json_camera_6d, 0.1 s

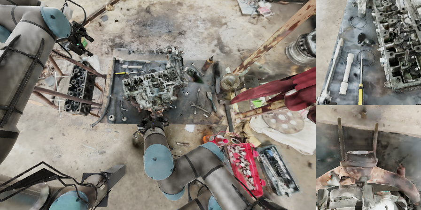R -29 64 589, -10 -28 95, -99 15 -6, 38. L -333 -290 599, 46 22 86, 12 95 -30, 87. Camera 792, 2 -31 -95
{"right": {"position": [-0.029, 0.064, 0.589], "rotation": [0.125, 0.947, 0.296, -0.987, 0.150, -0.063], "gripper": 0.038}, "left": {"position": [-0.333, -0.290, 0.599], "rotation": [0.878, -0.240, -0.414, 0.116, 0.946, -0.301], "gripper": 0.087}}

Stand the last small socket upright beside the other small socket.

{"right": {"position": [0.046, 0.055, 0.544], "rotation": [0.246, 0.932, 0.265, -0.953, 0.282, -0.107], "gripper": 0.039}, "left": {"position": [-0.332, -0.290, 0.599], "rotation": [0.878, -0.239, -0.415, 0.116, 0.947, -0.299], "gripper": 0.088}}
